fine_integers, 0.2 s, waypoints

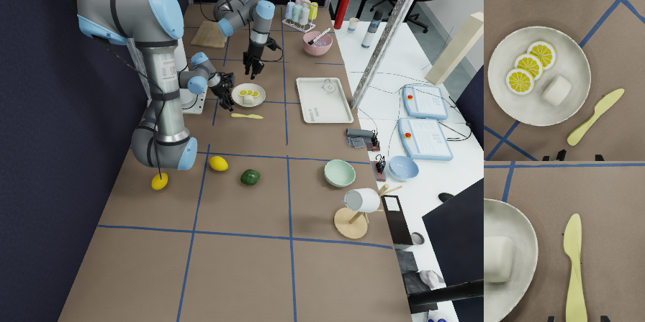R 295 -128 68, 45 -1 -89, -1 -100 0, 45. L 387 -47 212, -18 -15 -97, 63 -78 0, 45. Camera 418 -1120 1000, -4 56 -82, 100 7 0
29507,-12844,6785,30516,-222,7269,4507,38724,-4748,21174,28683,10183,-3364,4511

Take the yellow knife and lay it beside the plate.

29452,-12933,6943,30499,-219,7266,4472,38748,-4731,21154,28687,10187,-3365,4459
